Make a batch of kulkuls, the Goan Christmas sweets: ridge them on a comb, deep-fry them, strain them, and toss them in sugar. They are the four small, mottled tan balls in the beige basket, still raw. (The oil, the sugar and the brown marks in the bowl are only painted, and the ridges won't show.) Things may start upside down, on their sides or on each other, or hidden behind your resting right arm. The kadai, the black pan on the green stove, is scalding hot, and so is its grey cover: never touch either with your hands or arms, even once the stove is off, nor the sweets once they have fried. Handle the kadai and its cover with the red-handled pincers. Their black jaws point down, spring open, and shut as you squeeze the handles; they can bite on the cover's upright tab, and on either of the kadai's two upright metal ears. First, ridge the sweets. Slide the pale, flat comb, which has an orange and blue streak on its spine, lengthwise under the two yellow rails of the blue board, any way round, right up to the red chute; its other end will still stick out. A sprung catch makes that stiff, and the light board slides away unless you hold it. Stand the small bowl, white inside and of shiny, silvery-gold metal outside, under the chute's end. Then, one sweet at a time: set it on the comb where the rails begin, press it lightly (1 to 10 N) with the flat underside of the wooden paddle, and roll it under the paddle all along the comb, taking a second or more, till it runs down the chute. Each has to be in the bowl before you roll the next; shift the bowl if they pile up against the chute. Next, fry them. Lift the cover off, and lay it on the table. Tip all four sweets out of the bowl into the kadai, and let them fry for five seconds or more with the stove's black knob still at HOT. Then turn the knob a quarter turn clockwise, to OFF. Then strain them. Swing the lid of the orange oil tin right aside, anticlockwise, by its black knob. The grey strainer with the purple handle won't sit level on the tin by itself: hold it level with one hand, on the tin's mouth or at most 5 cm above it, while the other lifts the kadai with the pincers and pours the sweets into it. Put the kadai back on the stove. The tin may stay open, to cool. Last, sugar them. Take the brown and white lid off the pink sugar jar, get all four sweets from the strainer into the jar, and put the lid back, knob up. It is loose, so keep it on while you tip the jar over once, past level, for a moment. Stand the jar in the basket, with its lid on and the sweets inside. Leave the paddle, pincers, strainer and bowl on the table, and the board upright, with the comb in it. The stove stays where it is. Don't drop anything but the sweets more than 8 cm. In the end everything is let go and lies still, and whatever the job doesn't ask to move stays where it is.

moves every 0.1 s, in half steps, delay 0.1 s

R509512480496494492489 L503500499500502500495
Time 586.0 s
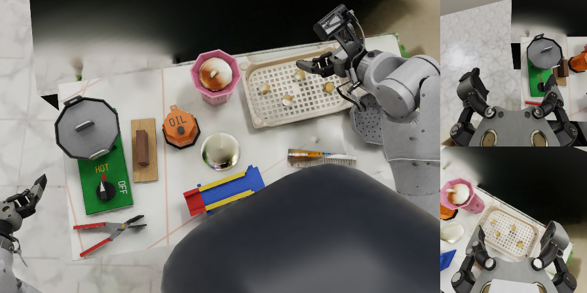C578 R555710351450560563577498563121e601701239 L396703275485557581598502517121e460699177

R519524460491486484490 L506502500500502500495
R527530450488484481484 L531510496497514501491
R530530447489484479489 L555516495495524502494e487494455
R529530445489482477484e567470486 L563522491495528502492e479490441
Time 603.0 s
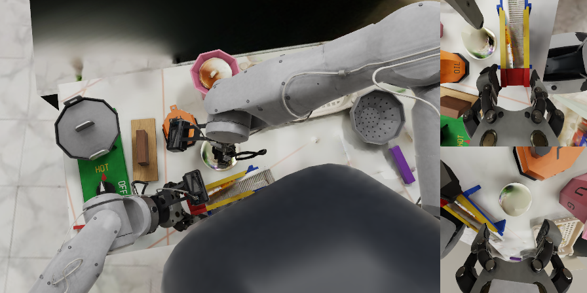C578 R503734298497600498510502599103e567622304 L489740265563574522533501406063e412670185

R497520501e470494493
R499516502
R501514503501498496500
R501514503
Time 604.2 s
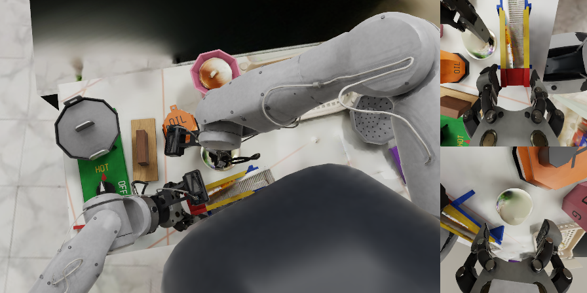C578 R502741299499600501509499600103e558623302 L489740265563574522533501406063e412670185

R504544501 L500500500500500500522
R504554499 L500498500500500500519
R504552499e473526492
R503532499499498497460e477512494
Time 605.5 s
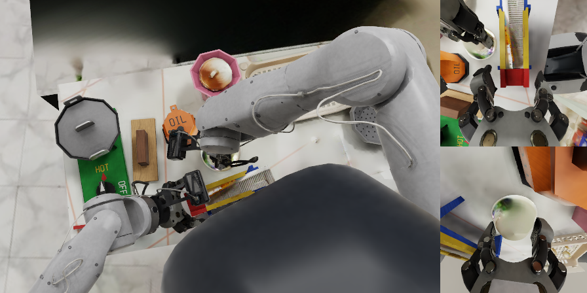C578 R502751299500600501508499600078e554628301 L489739265563574522533500406084e411670185

R502498501 L481450482505498498500
R502494501e488482493 L484458469510498495500
R502468501e494460493 L490486445512498491494
R499444504 L494506434516498487494
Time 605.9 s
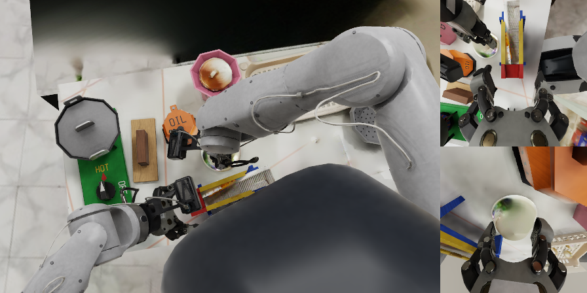C578 R503750299500600500509500600078e554626301 L486730261565571527534505406083e408663178

R497430503498498506490 L496518424516498487491
R497426501496498511490 L496518424515498488494
R501426504496498516490 L498516423514498486493
R499426504495498519490 L498518423514498486495
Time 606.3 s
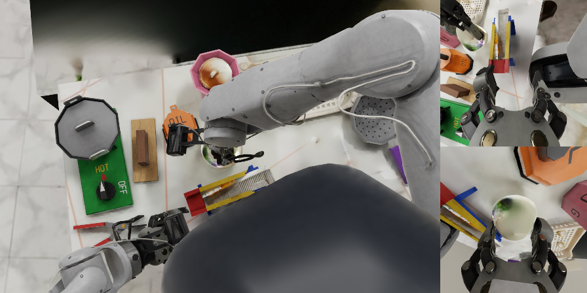C578 R503737299496600499507501600078e559616301 L485731249571559538537515408074e406656164

R501424503492496521490 L497516422516498487492
R501424504492496521490 L495512421517498487494
R501424504492498521490 L490502422522498487491
R499424504494498521490 L487494425524496487493
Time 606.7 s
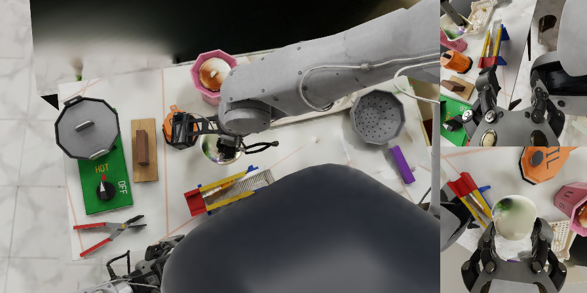C578 R503723298483598493504508600078e572607301 L484731236576544548540526412065e406648157

R497424501494496523490 L484486434526494488490
R494424498491496524490 L483478441529494489493
R492424497491496524490e578496490 L479470452531494492491
R489424496492496527490e574502489 L479464458529494491494
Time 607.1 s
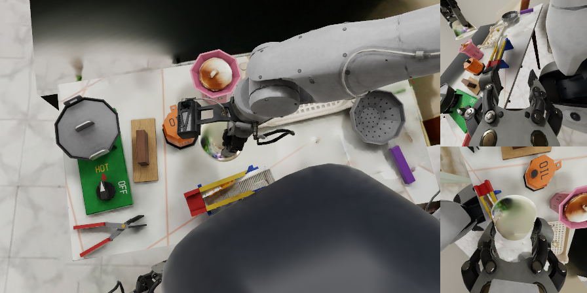C578 R503708298468594486499514599078e587602299 L481725225576524560547542423054e406643153

R486426493492496529490 L479456469530494494492
R484426490490496528490 L477454475531492496495
R481426487490494528490 L476450485531492496492
R478428485489494530490 L475450487531494496494
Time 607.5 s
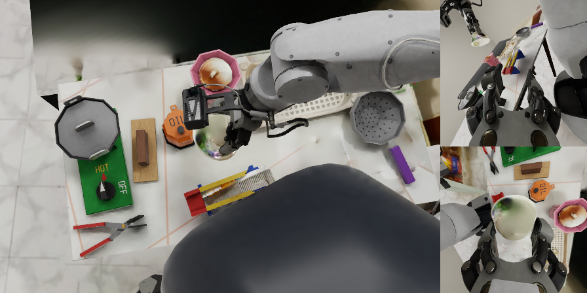C578 R500694295452585478492520598078e599603297 L476715221574504568553558438045e406640151

R475430482489496530490 L474450497533494497491
R473432480489496530490 L471452504532492499494
R471434475488494532490 L470452517533492502493
R471436475486494531490 L470454525535494502500
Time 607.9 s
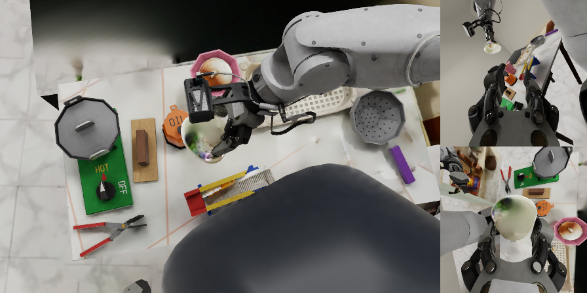C578 R495680291436570469483525595078e607605295 L470703221570485570557570458035e406639151

R470440472486494531490 L469460540533496503500
R468442471488494534490 L471468549530496507500
R464450465488492534490 L474474554526498510500
R458458463486492533490 L475480557524498509500
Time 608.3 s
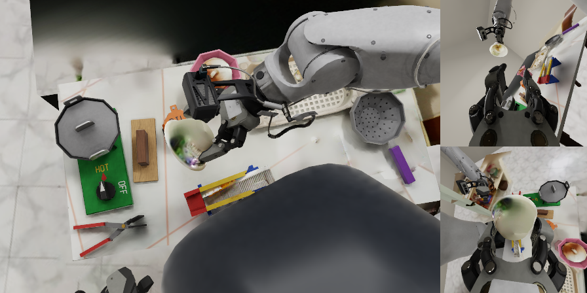C578 R488668285423550461472528592078e609609295 L464695229568472568556580477032e406642152

R454474458484490532490 L478484560522498510500e508536501
R451486454485490535490 L480486561520498509500e510540502
R451506452485492531490e457554531 L480490548514498507500
R451520452486492527490 L485494541512500507500
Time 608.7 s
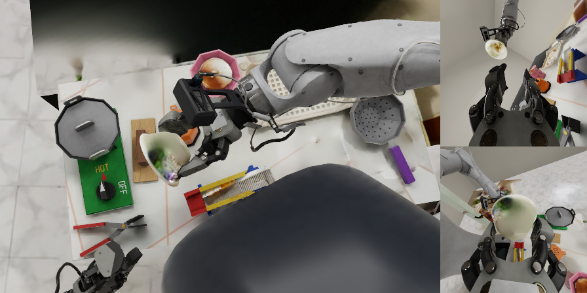C578 R478662277416525452459528587078e604616299 L459691241569467564550586490032e407648154

R454530458488494521490 L488496534511500506500
R457536461489494517490 L490496528509500503500
R464534465493496514490 L492496523508500503500
R470530472493496512490e443514511 L495496519505500504500
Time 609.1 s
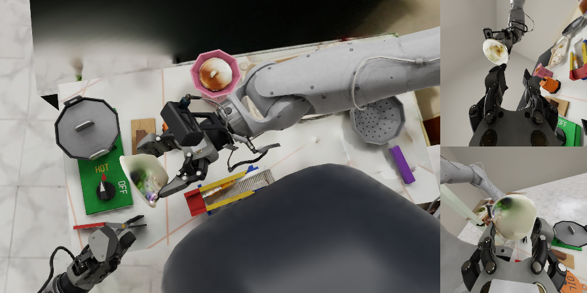C578 R469667270415508448452527583078e594626304 L457690248570465562547588496032e408653156

R477522477495496509490e444498507 L496498516505500504500
R482524480498496506490 L495500513e510520497
R484516486498498506490 L498500512504500501500e510520495
R487516489496498505490e461494501 L496500511
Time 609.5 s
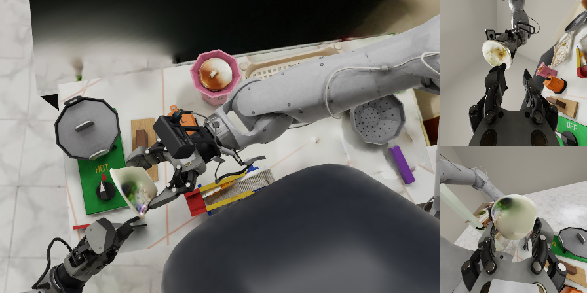C578 R464672266416501446448527581078e585629306 L456689251571465561545589500032e408655156

R489508490e460482500 L496500511504500501500
R491512488501498503490 L496500511
R496504494 L500500506
R498506495e475484497
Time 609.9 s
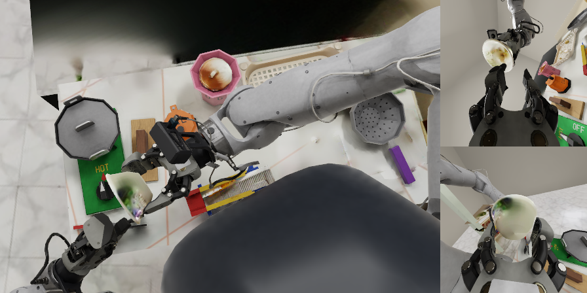C578 R462674264416498446447526581078e579628306 L455689253571464560544590502032e409657157

R493506495499498502490e467480497
R494506493
R496504494499498502490
R493504495 Le507508492
